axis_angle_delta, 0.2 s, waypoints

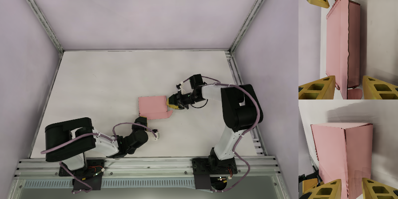R 309 -116 45, 1 82 -57, 0 -57 -82, 21. L 213 14 49, 83 -37 -42, -46 -4 -89, 29. Camera -112 -3 852, 49 -1 -87, -1 -100 0

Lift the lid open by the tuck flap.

right position: -0.1 -0.2 -1.1; rotation: -0.40 0.89 -0.22 1.2
left position: 0.3 0.0 0.1; rotation: -0.95 -0.30 0.00 0.3; gripper: 2.9
